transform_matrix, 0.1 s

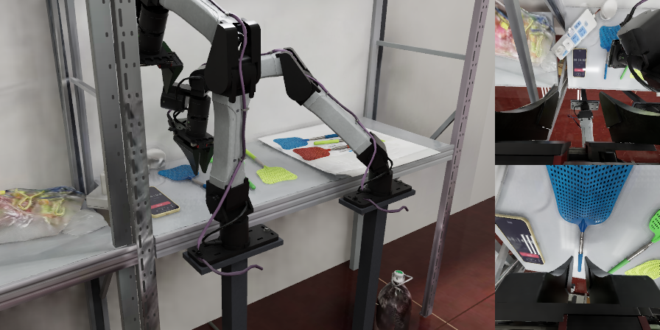R 329 128 51, 12 11 -99, 9 -99 -10, 23. L 279 281 303, 47 2 -88, 1 -100 -2, 87. Camera -787 749 580, 76 -53 -38, -57 -82 0
right matrix: 0.989 0.086 0.118 0.329 0.073 -0.991 0.113 0.128 0.127 -0.103 -0.987 0.051; gripper: 0.023
left matrix: 0.883 0.015 0.468 0.279 0.005 -1.000 0.021 0.281 0.469 -0.016 -0.883 0.303; gripper: 0.087

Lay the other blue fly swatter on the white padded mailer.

right matrix: 0.990 0.081 0.119 0.330 0.068 -0.992 0.110 0.127 0.127 -0.101 -0.987 0.049; gripper: 0.024
left matrix: 0.883 0.015 0.469 0.279 0.005 -1.000 0.022 0.281 0.469 -0.017 -0.883 0.303
